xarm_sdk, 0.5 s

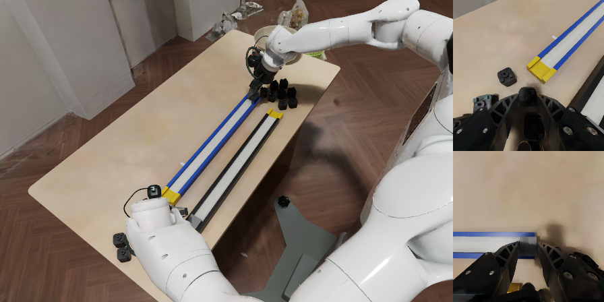R 571 -284 40, 37 3 -93, 7 -100 0, 33. L 492 309 30, 42 -32 -85, -65 -76 -3, 31. Camera 117 498 799, 37 -50 -78, -80 -60 0
right.set_servo_cartesian([570.7, -283.8, 39.5, 179.9, -21.7, 4.2])
right.set_gripper_position(329)
left.set_servo_cartesian([491.9, 308.8, 30.2, -177.9, -31.9, -41.7])
left.set_gripper_position(306)

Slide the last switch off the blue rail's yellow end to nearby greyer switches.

right.set_servo_cartesian([571.8, -284.1, 64.9, 179.8, -21.8, 4.2])
right.set_gripper_position(433)
left.set_servo_cartesian([491.8, 308.7, 53.6, -177.9, -31.9, -41.7])
left.set_gripper_position(425)
